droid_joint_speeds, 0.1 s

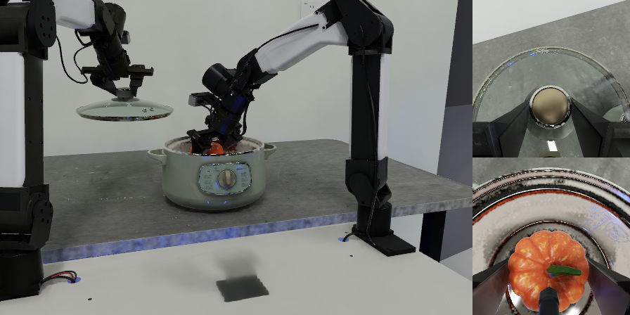R joints 38 92 63 -26 2 1, 332 -60 102, 44 32 -84, 58 -81 0, 78. L joints -23 100 97 -38 -3 0, 464 112 245, 68 -24 -69, -36 -93 -3, 45. Camera -613 173 334, 92 -30 -24, -31 -95 0

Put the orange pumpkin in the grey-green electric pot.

[-0.01, 0.16, -0.06, 0.23, 0.00, 0.00, 0.58, 0.00, 0.00, 0.00, 0.00, 0.00, 0.00, 1.00]
